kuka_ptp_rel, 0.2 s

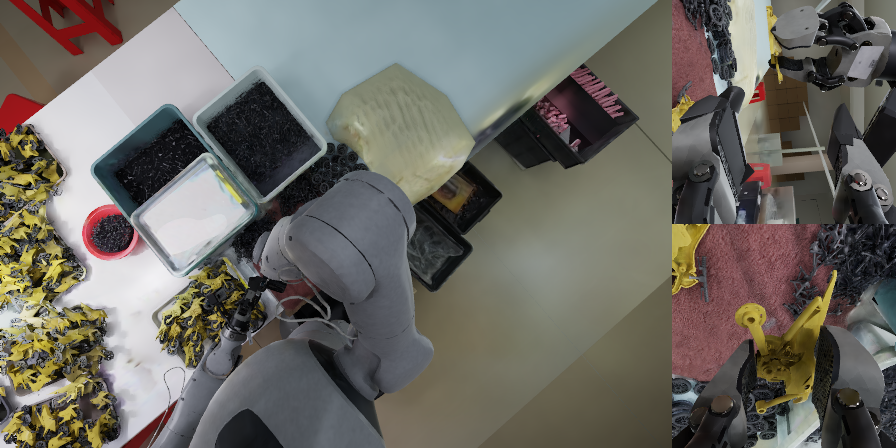R joints -122 77 109 -132 -25 -7 17, 297 -151 147, 16 11 -98, 85 49 20, 34. L joints 73 -42 -18 -108 -18 -30 6, 256 -16 152, 44 -89 6, -9 2 100, 46. Camera 206 -293 930, 4 -3 -100, -64 -77 0

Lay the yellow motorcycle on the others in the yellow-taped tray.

R: PTP_REL {A1 -2.71, A2 0.55, A3 0.45, A4 -1.18, A5 4.09, A6 4.49, A7 3.06}
R: GRIP(0.0)
L: PTP_REL {A1 1.63, A2 5.54, A3 -0.54, A4 -2.47, A5 -0.69, A6 -3.10, A7 0.14}
L: GRIP(60.5)
